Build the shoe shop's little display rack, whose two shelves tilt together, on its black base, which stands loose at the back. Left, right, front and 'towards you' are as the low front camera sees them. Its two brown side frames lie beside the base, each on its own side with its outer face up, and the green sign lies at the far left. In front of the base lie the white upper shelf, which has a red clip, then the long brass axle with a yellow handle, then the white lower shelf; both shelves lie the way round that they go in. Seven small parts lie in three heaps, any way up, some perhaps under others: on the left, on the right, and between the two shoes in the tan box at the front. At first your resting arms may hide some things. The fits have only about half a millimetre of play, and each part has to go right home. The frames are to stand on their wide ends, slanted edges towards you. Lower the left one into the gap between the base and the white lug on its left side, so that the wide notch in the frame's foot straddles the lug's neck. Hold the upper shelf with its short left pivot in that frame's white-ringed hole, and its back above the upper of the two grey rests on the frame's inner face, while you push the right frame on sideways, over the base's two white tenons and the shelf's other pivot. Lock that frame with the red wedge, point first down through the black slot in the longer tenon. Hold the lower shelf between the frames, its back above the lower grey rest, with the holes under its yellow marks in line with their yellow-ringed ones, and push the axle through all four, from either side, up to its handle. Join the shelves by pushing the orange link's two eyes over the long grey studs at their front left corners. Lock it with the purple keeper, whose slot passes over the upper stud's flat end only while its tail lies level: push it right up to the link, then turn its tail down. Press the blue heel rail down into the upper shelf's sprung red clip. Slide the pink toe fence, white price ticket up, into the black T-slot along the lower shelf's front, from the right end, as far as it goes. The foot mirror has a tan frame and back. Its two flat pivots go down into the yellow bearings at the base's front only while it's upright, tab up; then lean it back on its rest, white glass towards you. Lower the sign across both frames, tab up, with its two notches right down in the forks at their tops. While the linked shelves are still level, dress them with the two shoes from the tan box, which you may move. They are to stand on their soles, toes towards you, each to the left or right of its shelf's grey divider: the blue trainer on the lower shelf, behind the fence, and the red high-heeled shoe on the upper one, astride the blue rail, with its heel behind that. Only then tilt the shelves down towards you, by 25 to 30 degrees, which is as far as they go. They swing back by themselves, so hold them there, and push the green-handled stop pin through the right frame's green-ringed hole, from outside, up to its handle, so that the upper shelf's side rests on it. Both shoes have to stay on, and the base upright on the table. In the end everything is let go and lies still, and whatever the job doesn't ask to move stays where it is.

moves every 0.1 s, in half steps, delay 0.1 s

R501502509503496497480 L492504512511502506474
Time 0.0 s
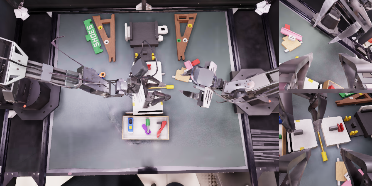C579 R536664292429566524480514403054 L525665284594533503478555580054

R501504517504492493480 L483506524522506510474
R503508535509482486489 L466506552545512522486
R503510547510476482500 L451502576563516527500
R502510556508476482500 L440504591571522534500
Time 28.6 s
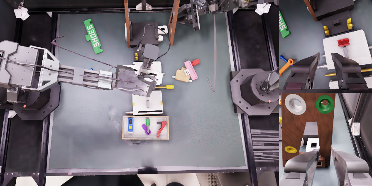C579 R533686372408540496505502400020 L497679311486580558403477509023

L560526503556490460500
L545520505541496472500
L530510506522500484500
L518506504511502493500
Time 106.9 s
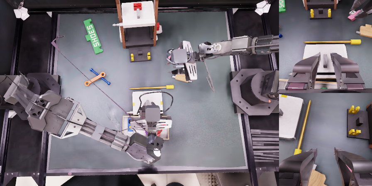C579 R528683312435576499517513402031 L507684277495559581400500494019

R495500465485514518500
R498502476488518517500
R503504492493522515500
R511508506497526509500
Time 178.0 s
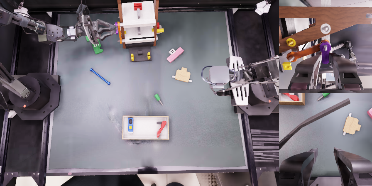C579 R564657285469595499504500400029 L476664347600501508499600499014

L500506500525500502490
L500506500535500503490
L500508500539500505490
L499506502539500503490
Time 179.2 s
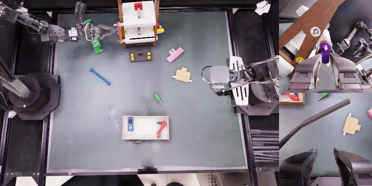C579 R564657285469595499504500400029 L477668348600501509493578562014

L499504504541500503490
L497504508541500503490
L498504506539500503490
L498504506539500503490
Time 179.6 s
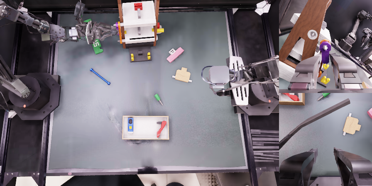C579 R564657285469595499504500400029 L477669349600502509491559580014

L498504506539500503490
L498502506539500505490
L498502506539500505490
L498502506539502505490
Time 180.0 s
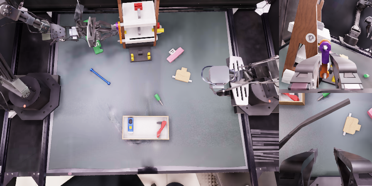C579 R564657285469595499504500400029 L476670350600502510490536593014

L498504506539502503490
L497502508539500503490
L498500506535500503490
L498500506528500503490
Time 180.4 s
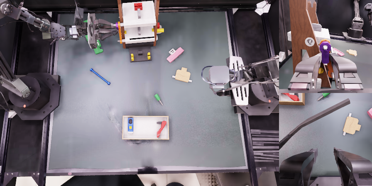C579 R564657285469595499504500400029 L476670351600501510490511599014

L499500504516500501490
hold
hold
hold
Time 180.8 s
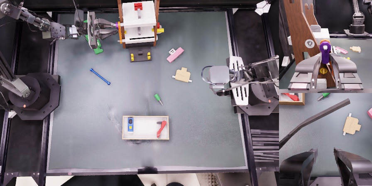C579 R564657285469595499504500400029 L476671352600501510490501600014

L500500500500500500514
L500500500500500500511
L500500500500500500508
hold
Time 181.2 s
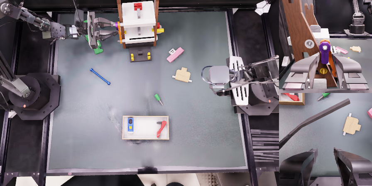C579 R564657285469595499504500400029 L476671352600502510490501600024

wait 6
L492500499
L484498499
L467502491501502504500
L451504488502502507500
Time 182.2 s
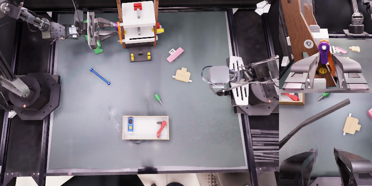C579 R564657285469595499504500400029 L475671351600502509491501600024

L453510463507512523500
L462518439512522540500
L472530413517532556500
L477538399520536566500
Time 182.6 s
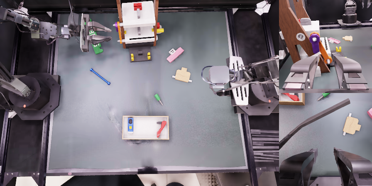C579 R564657285469595499504500400029 L468674344598518500501495600024

L481542392523540571500
L480542390523542571500
L479544394524542572500
L478544396524542572500
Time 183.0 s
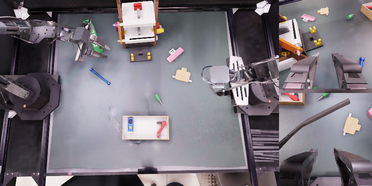C579 R564657285469595499504500400029 L465680325580557482528491596024

L479540404526542568500
L483534412527542564500
L487524439524534548500
L494516460521526532500
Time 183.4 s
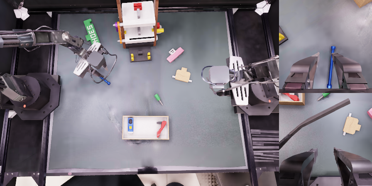C579 R564657285469595499504500400029 L461688306543586473553500585024

L500508487512514515500
L503502499506506506500
L504500506
L504500508
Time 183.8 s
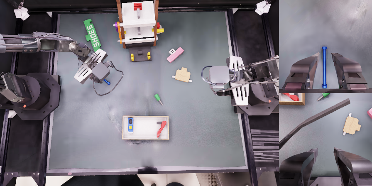C579 R564657285469595499504500400029 L460689302531592476561500579024

L506500506
L507500504
L505498504
L503500503
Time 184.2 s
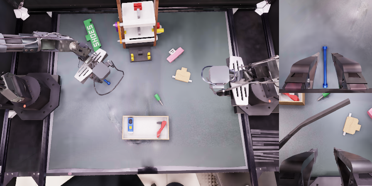C579 R564657285469595499504500400029 L460689303531592476561501579024

hold
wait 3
L500508500
L500516500
L498528499
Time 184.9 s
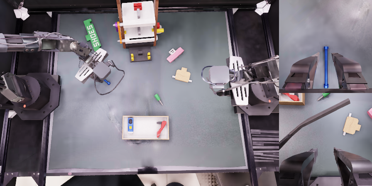C579 R564657285469595499504500400029 L461690303531592477560500580024

L494534498
L491536497
L491528495
L491524495
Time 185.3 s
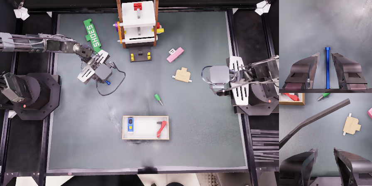C579 R564657285469595499504500400029 L461694304532592477561499580024

L489524494
L489524494
L489522494
L489516494
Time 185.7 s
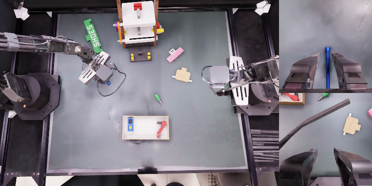C579 R564657285469595499504500400029 L461697304532592477560499580024

L489514494
L489516494
L489514496
L489508496
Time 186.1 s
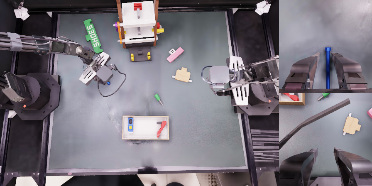C579 R564657285469595499504500400029 L461699304532592477560499580024

L487506496
L489504496
L489504496
L489506496
L492504497
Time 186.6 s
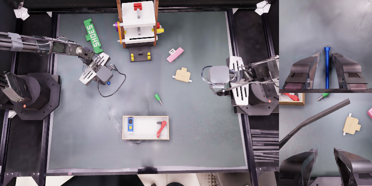C579 R564657285469595499504500400029 L461700303532592477560499580024

L494502498
L494502498
L494502498
hold
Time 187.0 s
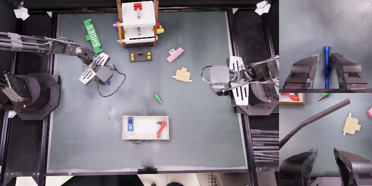C579 R564657285469595499504500400029 L461700303532592477560500580024

hold
hold
L498502499500500500475
L498502499498500499475
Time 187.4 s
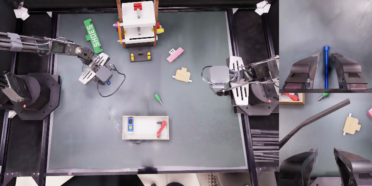C579 R564657285469595499504500400029 L460700303531592476560500580018

L501502503500500500488
L500500500500500500500
L500500500
hold
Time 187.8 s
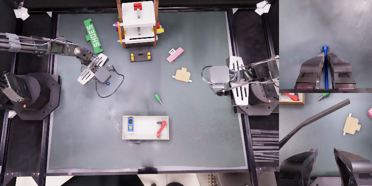C579 R564657285469595499504500400029 L459700302531592476561500580003

L503498503
L502488501
L502478501
L508450507
L515424511501496496497
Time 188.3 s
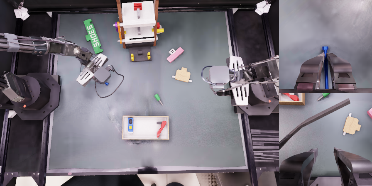C579 R564657285469595499504500400029 L458698302529592475560503580003

L537400536504490495497
L553388556504482495497
L567382576504476495497
L577380585504470493497
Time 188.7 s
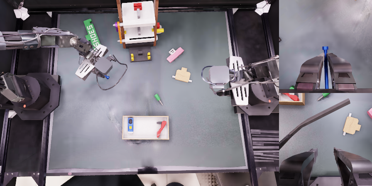C579 R564657285469595499504500400029 L462684307530592477554503584003

L583384591504468493497
L583392591504468495497
L584400596504468495497
L588406597504466495497
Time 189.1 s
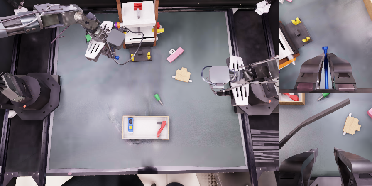C579 R564657285469595499504500400029 L474667321534593484537503593003

L593412607504462493497
L597416613504460493497
L600428616504458493497
L601438619506458496497
